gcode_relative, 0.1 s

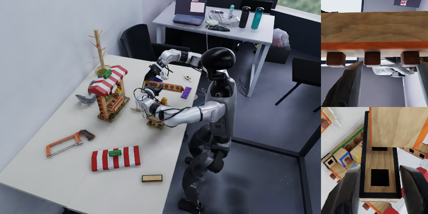R 402 -69 210, 49 60 -63, 22 61 76, 31. L 319 -13 236, -14 -98 -10, 98 -13 -16, 45. Camera 13 864 972, 23 -68 -70, -95 -31 0

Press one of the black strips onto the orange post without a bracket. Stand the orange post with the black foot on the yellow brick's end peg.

T1 G91 G1 X0.0 Y-0.1 Z-0.3 A0.0 B0.0 C0.0 S19.1
T2 G91 G1 X0.0 Y0.0 Z0.0 A0.0 B0.0 C0.0 S32.7
